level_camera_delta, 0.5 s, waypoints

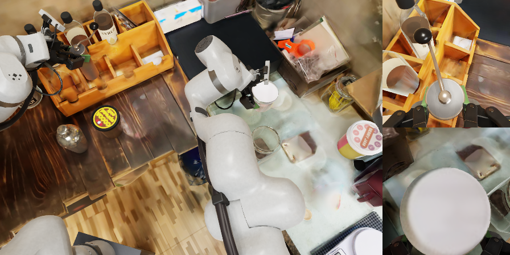R 253 906 515, 63 77 -9, -14 0 -99, 89. L -351 704 558, 47 69 55, 76 0 -65, 46. Camera 1051, 0 92 39, 100 0 0

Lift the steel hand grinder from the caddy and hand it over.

R379455511500430501460 L500500500500500500460
